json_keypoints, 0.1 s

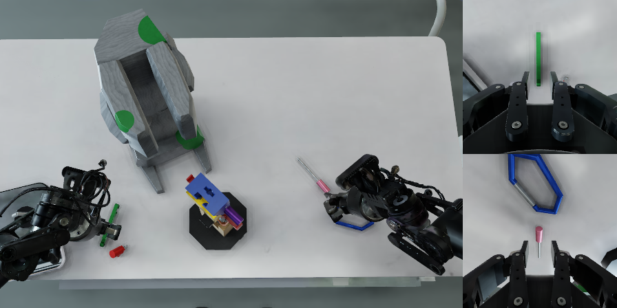R 382 -209 64, 32 28 -90, -66 75 0, 37. L 291 302 84, 9 -4 -100, -28 -96 1, 29. Camera 141 18 1183, 28 1 -96, 2 -100 0
{"right": {"points": [343.7, -242.3, 172.2, 400.9, -230.1, 63.6, 363.6, -187.1, 63.7]}, "left": {"points": [280.5, 306.9, 203.7, 284.2, 278.5, 84.6, 298.3, 325.9, 84.0]}}

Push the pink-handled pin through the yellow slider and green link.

{"right": {"points": [343.9, -242.1, 172.3, 400.9, -229.7, 63.7, 364.0, -187.2, 63.8]}, "left": {"points": [287.1, 304.3, 187.9, 289.4, 278.0, 68.2, 303.6, 325.5, 68.3]}}
